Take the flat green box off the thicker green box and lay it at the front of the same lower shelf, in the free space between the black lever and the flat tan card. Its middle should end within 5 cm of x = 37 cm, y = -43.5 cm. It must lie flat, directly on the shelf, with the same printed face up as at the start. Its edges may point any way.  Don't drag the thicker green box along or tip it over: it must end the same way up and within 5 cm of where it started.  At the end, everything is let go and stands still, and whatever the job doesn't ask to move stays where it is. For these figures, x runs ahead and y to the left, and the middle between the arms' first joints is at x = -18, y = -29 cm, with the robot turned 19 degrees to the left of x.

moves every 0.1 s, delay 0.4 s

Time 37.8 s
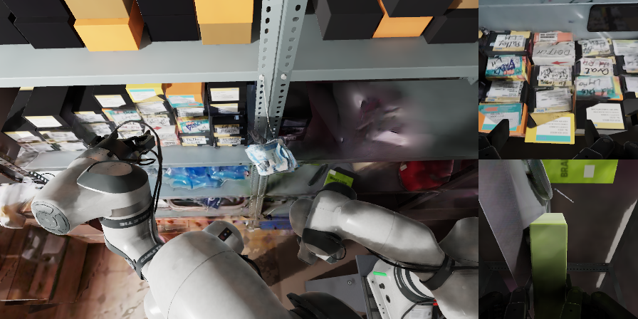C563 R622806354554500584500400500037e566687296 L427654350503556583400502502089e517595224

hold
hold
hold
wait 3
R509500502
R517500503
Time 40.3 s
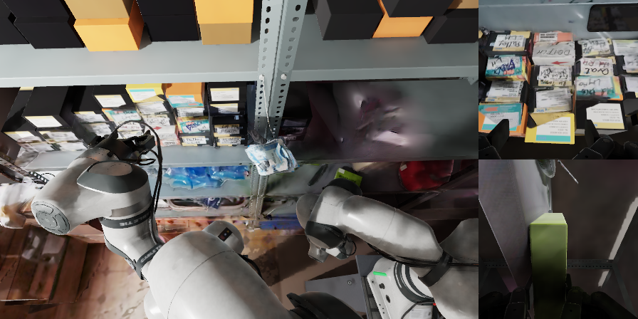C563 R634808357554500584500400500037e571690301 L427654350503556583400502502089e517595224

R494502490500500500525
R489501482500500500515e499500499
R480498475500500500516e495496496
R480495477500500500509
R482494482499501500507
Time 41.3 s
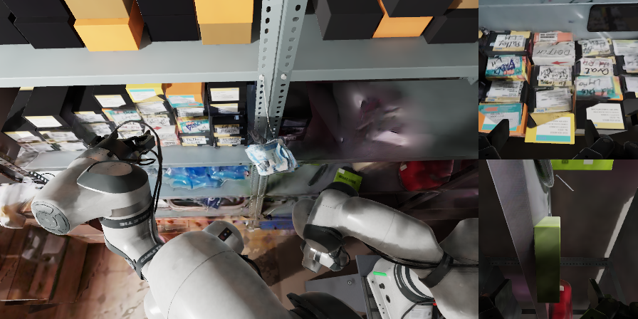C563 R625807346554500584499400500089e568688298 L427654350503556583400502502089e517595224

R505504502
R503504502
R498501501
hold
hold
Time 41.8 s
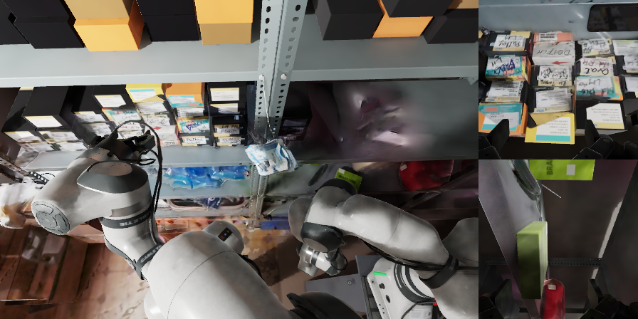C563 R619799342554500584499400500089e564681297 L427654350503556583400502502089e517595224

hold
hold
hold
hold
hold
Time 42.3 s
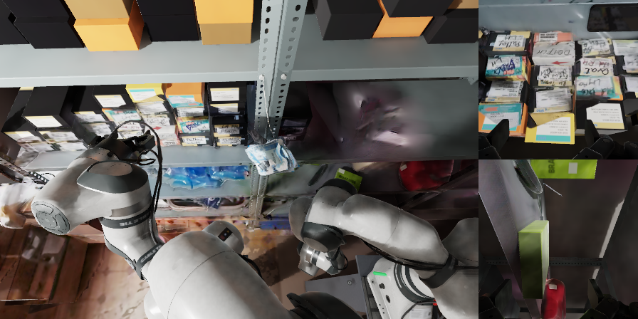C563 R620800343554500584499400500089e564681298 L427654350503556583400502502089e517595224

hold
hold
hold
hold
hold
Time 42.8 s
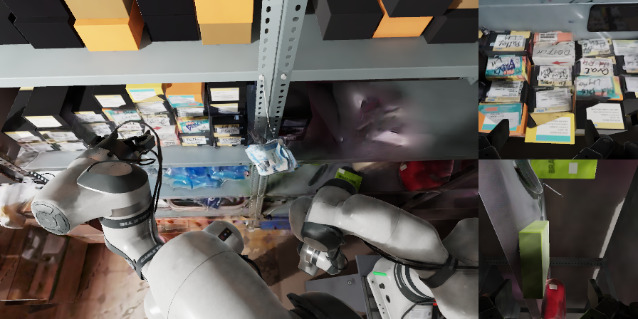C563 R620800343554500584499400500089e565681298 L427654350503556583400502502089e517595224

hold
hold
hold
hold
hold
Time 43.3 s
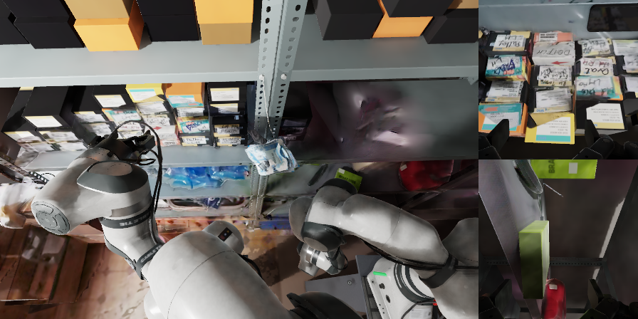C563 R620800343554500584499400500089e565681298 L427654350503556583400502502089e517595224

done
